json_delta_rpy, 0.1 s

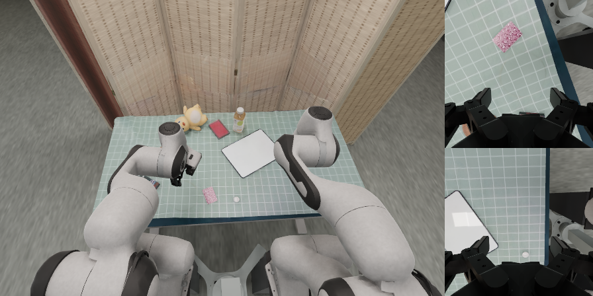R 334 -244 310, 2 1 -100, -100 0 -2, 85. L 331 200 226, -1 -1 -100, -94 35 0, 82. Camera -143 43 1149, 56 -1 -83, 0 -100 1

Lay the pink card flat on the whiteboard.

{"left": {"position": {"x": -0.4, "y": -6.3, "z": -9.2}, "rotation": {"roll": 0.1, "pitch": 0.2, "yaw": -1.4}, "grip": 0.78}}
